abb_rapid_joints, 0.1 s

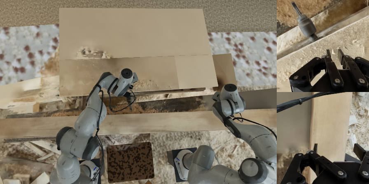R joints 60 -30 -89 -137 -53 107 -86, 315 -672 157, -36 -20 -91, -93 0 37, 85. L joints -24 33 -9 -91 14 121 -12, 595 40 158, 5 12 -99, 46 88 13, 23. Camera 222 -21 1489, 23 -3 -97, -11 -99 1
T_ROB_R: MoveAbsJ [59.5,-30.3,-88.8,-137.0,-53.1,106.9,-86.2], vmax, fine, tool0;
T_ROB_R: g_MoveTo 85.3;
T_ROB_L: MoveAbsJ [-24.4,33.1,-9.5,-91.1,14.5,121.2,-11.9], vmax, fine, tool0;
T_ROB_L: g_MoveTo 23.1;

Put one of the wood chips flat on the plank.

T_ROB_R: g_MoveTo 84.9;
T_ROB_L: MoveAbsJ [-24.4,33.1,-9.4,-91.6,14.7,121.7,-12.1], vmax, fine, tool0;
T_ROB_L: g_MoveTo 23.6;
